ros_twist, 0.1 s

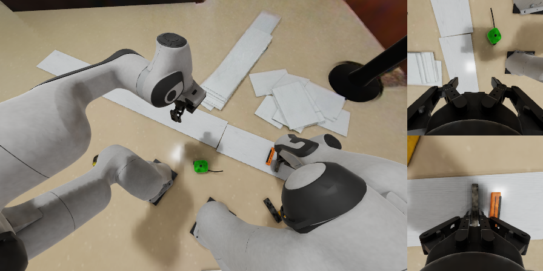R 464 -366 36, -7 1 -100, -10 100 1, 16. L 316 192 288, -6 1 -100, -100 1 6, 85. Camera 113 -41 830, 28 18 -94, 54 -84 0

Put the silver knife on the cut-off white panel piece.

right_twist: {linear: {x: 0.000, y: 0.000, z: 0.000}, angular: {x: 0.00, y: 0.00, z: 0.00}}
right_gripper: {position: 0.000}
left_twist: {linear: {x: 0.000, y: 0.000, z: 0.000}, angular: {x: 0.00, y: 0.00, z: 0.00}}
left_gripper: {position: 0.085}
